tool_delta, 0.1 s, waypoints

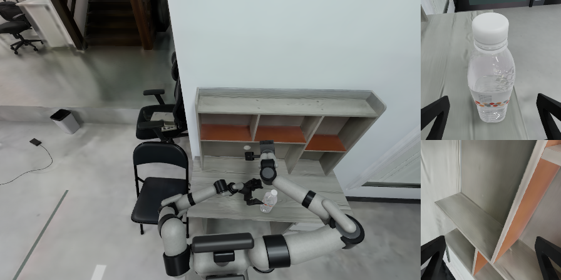R 296 768 588, 31 64 70, -12 -71 70, 89. L 269 958 432, 89 43 -14, -15 0 -99, 89. Camera 1135, -1 75 66, 100 1 0

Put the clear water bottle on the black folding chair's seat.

R500500500500500501499 L500501502500500500500
